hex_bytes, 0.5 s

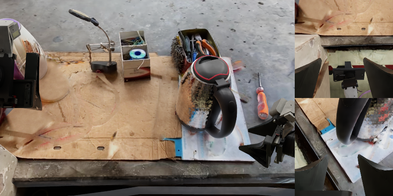R 260 568 273, -75 37 54, 59 0 81, 60. L -269 397 271, 1 88 48, 100 0 -1, 87. Camera 705, -1 81 58, 100 1 0

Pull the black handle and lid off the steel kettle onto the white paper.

7FA8008008067F97EC4F6800800800800800800000
